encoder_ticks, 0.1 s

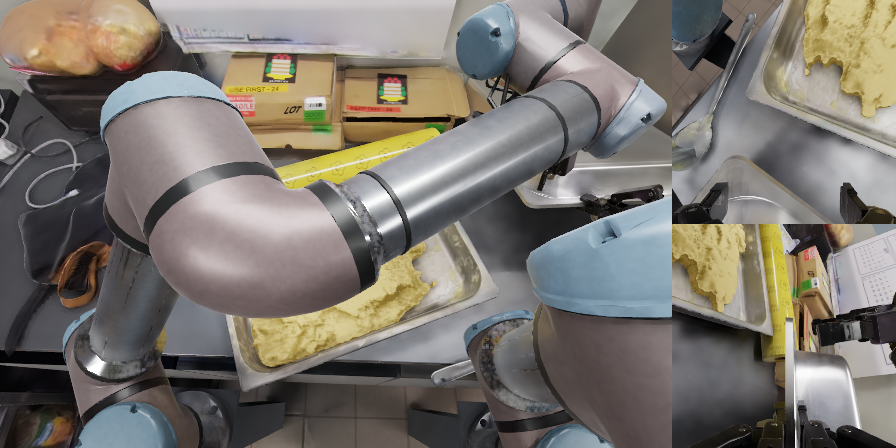R joints 16 -103 134 -81 -34 -28, 402 -413 216, 71 56 -43, 50 3 86, 11. L joints 34 -51 56 -90 -109 -7, 450 -296 221, -32 -13 -94, 68 66 -32, 88. Camera 81 2 769, 43 4 -90, 4 -100 -3
2226,881,3567,1127,1663,1728,11,2436,1466,2684,1022,803,1966,88

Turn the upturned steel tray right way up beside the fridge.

2226,881,3567,1127,1663,1728,0,2451,1436,2727,1013,805,1981,88
